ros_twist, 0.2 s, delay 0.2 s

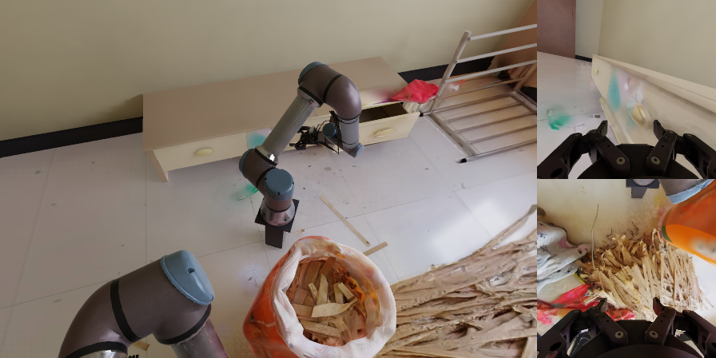R 381 -444 731, 49 1 -87, -3 100 -1, 88. L -75 937 219, -94 6 -35, -3 97 24, 88. Camera 139 -183 1349, -18 56 -81, 95 30 0

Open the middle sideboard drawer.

right_twist: {linear: {x: 0.000, y: 0.000, z: 0.000}, angular: {x: 0.00, y: 0.00, z: 0.00}}
right_gripper: {position: 0.088}
left_twist: {linear: {x: 0.019, y: -0.029, z: 0.002}, angular: {x: 0.00, y: 0.00, z: 0.00}}
left_gripper: {position: 0.088}
